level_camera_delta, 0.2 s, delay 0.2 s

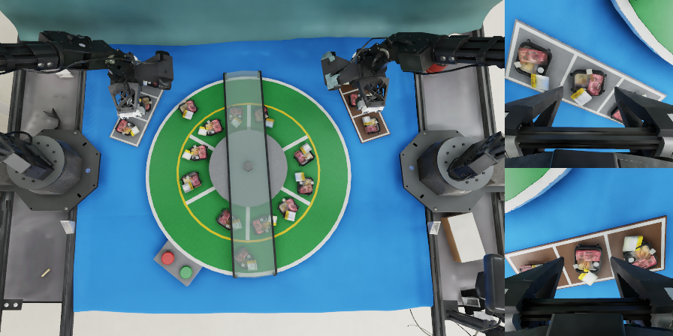R 271 763 370, 1 100 -1, -8 1 100, 56. L -292 762 359, 1 100 0, 13 0 -99, 64. Camera 795, 0 97 23, 100 0 0

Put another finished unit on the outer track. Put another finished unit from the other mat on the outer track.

R503517495499501499499 L501517498499501501495
